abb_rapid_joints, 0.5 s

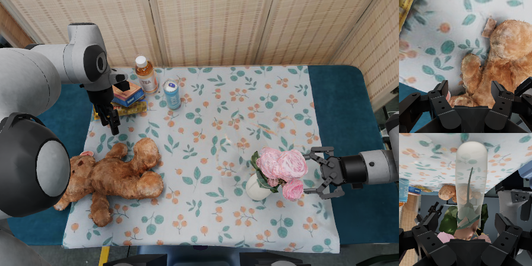R joints -1 11 -41 -144 48 88 -32, 307 -294 172, 0 93 -37, -100 -1 -3, 85. L joints 6 26 -1 -107 4 104 5, 496 308 128, -50 2 -86, -64 -68 35, 66. Camera 142 -10 880, 40 1 -92, -1 -100 -2
T_ROB_R: MoveAbsJ [-1.1,11.5,-40.7,-144.3,47.9,88.2,-31.6], vmax, fine, tool0;
T_ROB_R: g_MoveTo 84.9;
T_ROB_L: MoveAbsJ [5.6,26.3,-0.9,-107.4,4.2,103.6,5.2], vmax, fine, tool0;
T_ROB_L: g_MoveTo 66.2;

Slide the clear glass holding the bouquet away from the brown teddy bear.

T_ROB_R: MoveAbsJ [-2.1,12.6,-41.2,-142.7,46.1,85.8,-30.5], vmax, fine, tool0;
T_ROB_R: g_MoveTo 85.0;
T_ROB_L: MoveAbsJ [5.8,27.3,-1.2,-105.1,3.2,101.0,5.5], vmax, fine, tool0;
T_ROB_L: g_MoveTo 65.8;
